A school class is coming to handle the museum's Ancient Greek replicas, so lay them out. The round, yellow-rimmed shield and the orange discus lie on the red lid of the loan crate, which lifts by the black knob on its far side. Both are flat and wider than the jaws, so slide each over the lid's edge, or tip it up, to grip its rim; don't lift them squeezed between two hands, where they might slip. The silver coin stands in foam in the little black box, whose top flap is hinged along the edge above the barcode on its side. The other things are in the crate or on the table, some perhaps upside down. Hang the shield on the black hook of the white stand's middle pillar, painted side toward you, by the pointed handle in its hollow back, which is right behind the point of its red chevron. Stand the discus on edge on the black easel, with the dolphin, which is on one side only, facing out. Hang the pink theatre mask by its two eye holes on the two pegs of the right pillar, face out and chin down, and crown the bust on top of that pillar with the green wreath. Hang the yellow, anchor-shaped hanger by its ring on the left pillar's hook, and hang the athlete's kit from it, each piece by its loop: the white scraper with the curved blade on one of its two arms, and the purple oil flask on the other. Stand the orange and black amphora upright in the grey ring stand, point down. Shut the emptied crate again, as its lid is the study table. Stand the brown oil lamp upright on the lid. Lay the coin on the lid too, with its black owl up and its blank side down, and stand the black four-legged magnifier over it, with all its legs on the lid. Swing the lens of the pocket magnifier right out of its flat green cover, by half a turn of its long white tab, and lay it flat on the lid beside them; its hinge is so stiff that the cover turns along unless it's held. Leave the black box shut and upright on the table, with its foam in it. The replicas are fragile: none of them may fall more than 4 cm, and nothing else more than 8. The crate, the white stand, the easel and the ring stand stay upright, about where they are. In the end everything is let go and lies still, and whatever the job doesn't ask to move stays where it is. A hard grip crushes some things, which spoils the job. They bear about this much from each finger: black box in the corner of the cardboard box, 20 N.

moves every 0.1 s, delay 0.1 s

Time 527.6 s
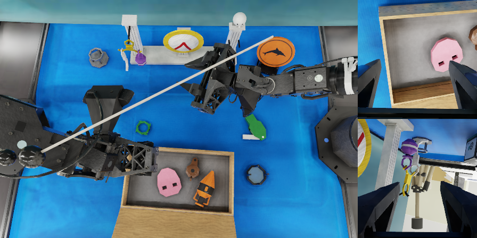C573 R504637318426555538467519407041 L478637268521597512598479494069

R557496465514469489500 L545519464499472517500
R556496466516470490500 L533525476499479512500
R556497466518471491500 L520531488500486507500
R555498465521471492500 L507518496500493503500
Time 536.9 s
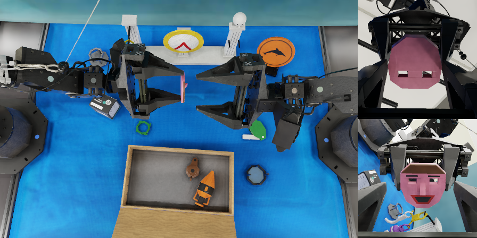C573 R509611297400500499500414551069 L502614303600501499501414551055

hold
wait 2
R490499499500500501500
R480497499500499501500
R474500498
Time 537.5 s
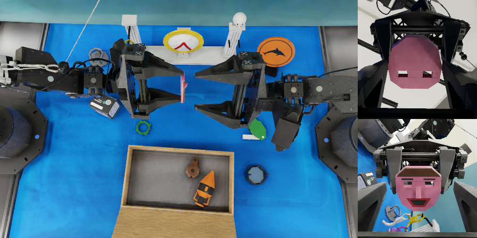C573 R507610297400498499501414551069 L502614303600501499501414551055

R474502500
R485504501
R496506501
R501505501
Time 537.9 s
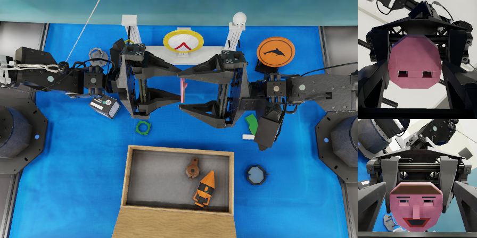C573 R500610297400498498501414551069 L502614303600501499501414551055

R501504501
R501505502
R501505502
R501505501
R501505500
R501504501
R501503501
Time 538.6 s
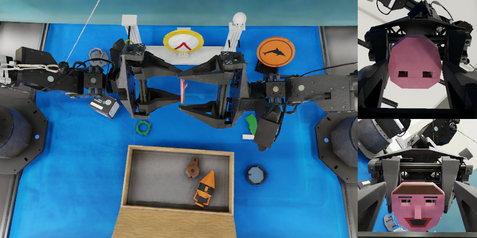C573 R500610297400498497500414551069 L502614303600501499501414551055

hold
hold
hold
R500500501499501500460
R500500501499501500460
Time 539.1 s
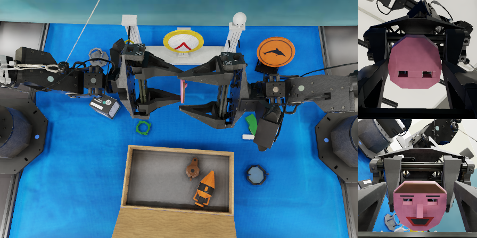C573 R500611297400498497500414551063 L502614303600501499501414551055

R500501500500500500460
R500499500500500500460
R500499500500500500460
R500499500500500500460
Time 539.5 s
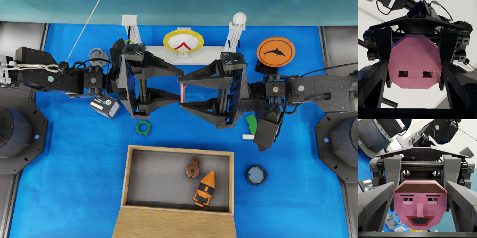C573 R500611297400498498500414551053 L502614303600501499501414551055

hold
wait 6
L500500500500500500516
L500500500500500500516
L500500500500500500513
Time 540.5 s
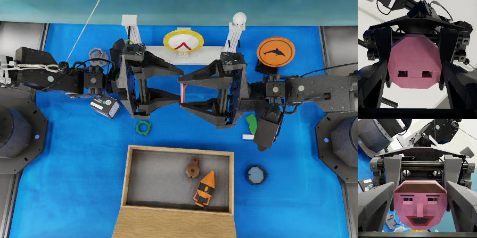C573 R500611297400499498500414551053 L502614303600501499501414551062

hold
hold
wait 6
R504501501 L487501501
R509501502499501500490 L473502502
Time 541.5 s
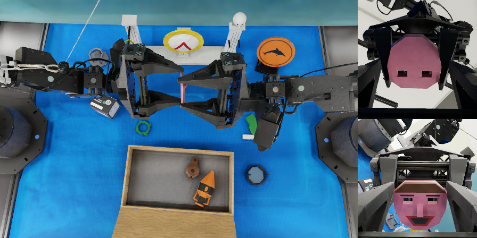C573 R500611297400499498500414551053 L501615302600501499502414551069

R511503503 L466499503500499500500
R510502503 L465497504
R509508505495506502490 L464500498508498505500
R509514507492511504490 L463503492515498510500
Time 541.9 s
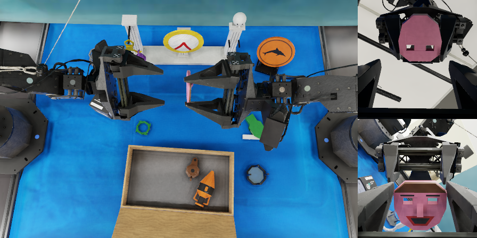C573 R504611298400498500502415552053 L490615302600503499503413550069

R514520514487519507490 L458507488523498516500
R518525519483525510490 L453510485527499520500
R521527524481530512490 L449511484529502522500
R523528527481532512490 L447513484529504523500
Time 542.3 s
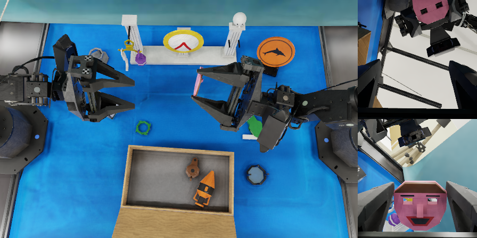C573 R509616304404488525526426562053 L475616298598521504520405523069

R521525527481532513490 L447514486529507523500
R519521528480532515490 L447514486529509523500
R520521527480532515490 L453509485524512522500
R522524527481532514490 L459503485517513520500
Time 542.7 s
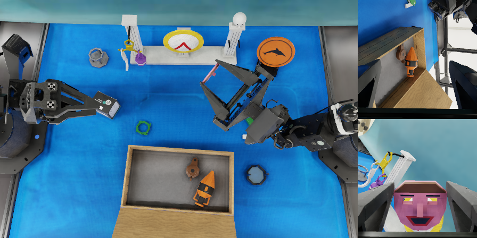C573 R517623315425483564563451560053 L456619292590543508544412485069

R523527526481531513490 L477502491509508513500
R523527525480531513490 L491503497503503507500
R524527526480532513490
R525527527480532513490 L502499501
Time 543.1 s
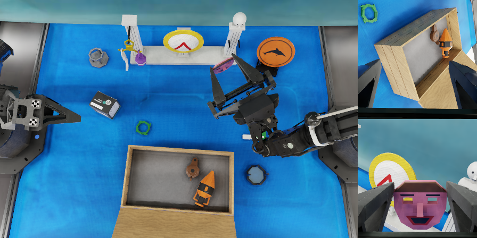C573 R526631325460492591590478538053 L448622288583556505554421471069

R524527528480531513490 L502498501
R523527531481530512490 L502498501
R515521532487520508490 L503498502
R508516532492511504490 L503498502
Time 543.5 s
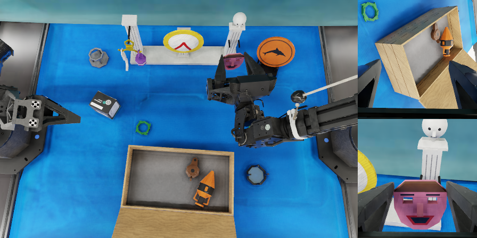C573 R535639335495510599600500505053 L447622288583556504555422471069

R503509520497503501490 L503498502
R501504508 L502499501
R498502500
R497502498500498498490
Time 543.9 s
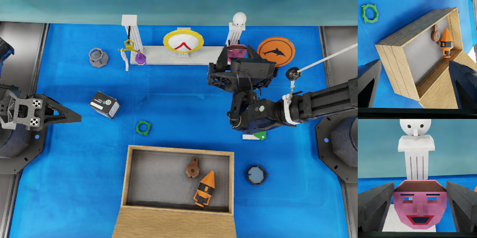C573 R537642342503515599600503496053 L448621289582556505555422471069

R497502498500498498490
R497502498500498498490
R497502498500497498490
R497502498500497498490
R498502498
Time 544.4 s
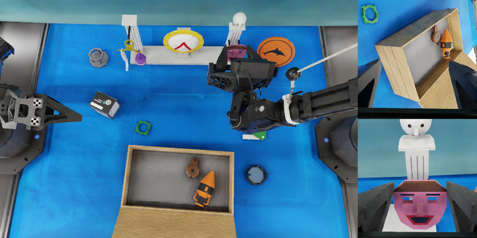C573 R537642342503515599600504497053 L448621289582556505555422471069

R498501498
R499501499
hold
hold
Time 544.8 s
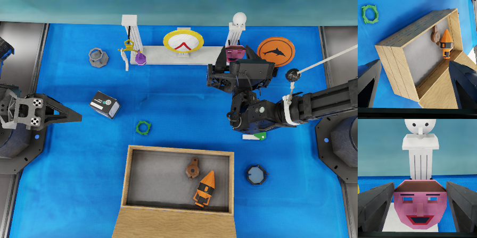C573 R536642341501515599600503498053 L448621289582556505555422471069

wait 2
R502502505
R503504510500501499490
R503502509
R501499506500501501490
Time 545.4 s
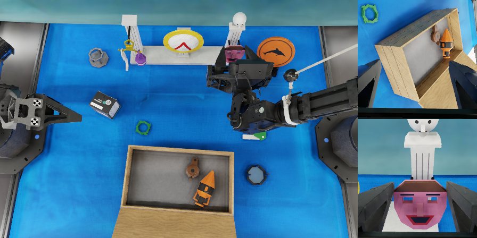C573 R536643342500515599600501500053 L448621289582556505555422471069

R500498503
R500498502
R501498503
R501498503
R501498502
R501498502
R501498502
R501498502
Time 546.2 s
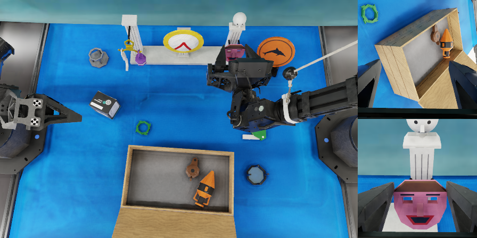C573 R536643343500515599600501500053 L448621289582556505555422471069

hold
hold
R501500502
R501500505
R500501506
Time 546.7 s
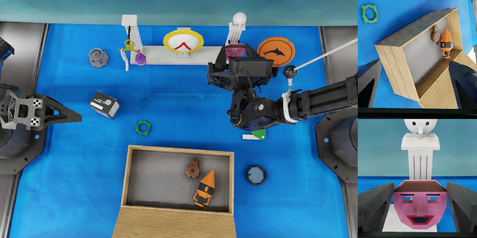C573 R536643344501515599600501499053 L448621289582556505555422471069

R500502505
R500502505
R500502507
R500503509
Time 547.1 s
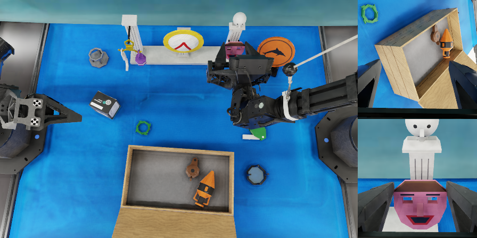C573 R536643345500515599600502500053 L448621289582556505555422471069

R499502509
R497502508500501500490
R497503508
R499504504
